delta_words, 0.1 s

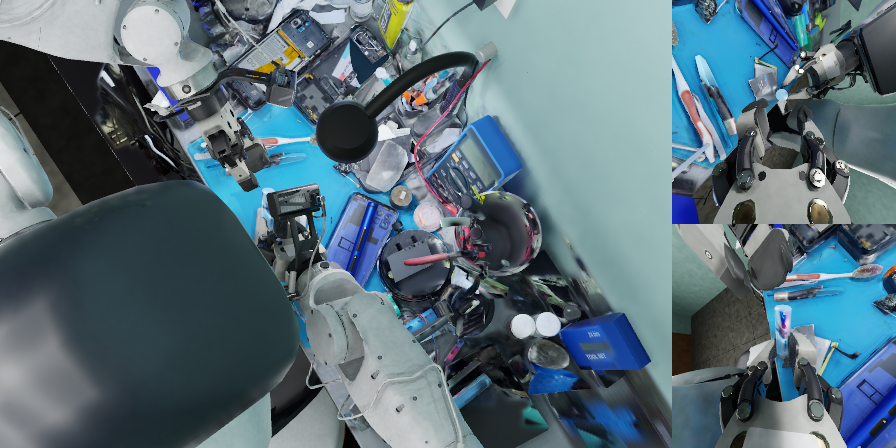R -98 1208 194, -49 57 66, 87 41 28, 17. L -121 1161 254, 44 58 -68, 3 -77 -64, 37. Camera 1269, 0 99 16, 100 0 0

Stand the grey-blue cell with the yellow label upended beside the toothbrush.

R right 0 tipaway 0 close 13 L right 6 down 6 near 5 tipaway 0 close 1
